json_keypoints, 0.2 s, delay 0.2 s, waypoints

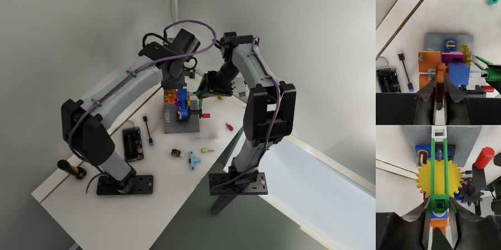R 294 -75 161, -1 35 -94, -100 -5 0, 24. L 294 26 210, 57 3 -82, 4 -100 -1, 8. Camera -192 -8 837, 47 -2 -88, -2 -100 1
{"right": {"points": [296.0, -117.3, 273.5, 316.5, -74.3, 161.2, 272.1, -76.5, 161.0]}, "left": {"points": [225.5, 22.1, 308.4, 294.9, 12.0, 210.0, 293.7, 39.9, 210.2]}}

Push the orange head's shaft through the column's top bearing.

{"right": {"points": [295.0, -111.0, 273.2, 309.3, -67.6, 161.2, 278.8, -69.0, 160.9]}, "left": {"points": [224.6, 22.9, 307.4, 294.7, 16.2, 209.7, 294.0, 36.2, 209.8]}}
